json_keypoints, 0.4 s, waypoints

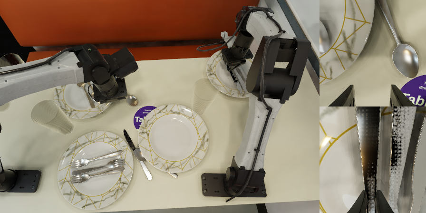R 453 -417 36, -1 0 -100, 26 -97 -1, 11. L 281 32 83, 18 4 -98, 23 -97 0, 38. Camera -47 -145 688, 44 2 -90, 2 -100 -2
{"right": {"points": [454.0, -417.3, 155.7, 448.5, -401.9, 35.8, 456.5, -431.5, 35.5]}, "left": {"points": [259.2, 26.8, 200.7, 287.4, 4.0, 82.8, 274.3, 60.0, 82.8]}}

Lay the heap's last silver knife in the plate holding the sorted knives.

{"right": {"points": [453.9, -417.3, 153.3, 449.3, -407.0, 33.4, 454.5, -426.3, 33.2]}, "left": {"points": [323.3, -2.3, 189.1, 356.9, -12.3, 70.8, 323.0, 33.5, 71.1]}}
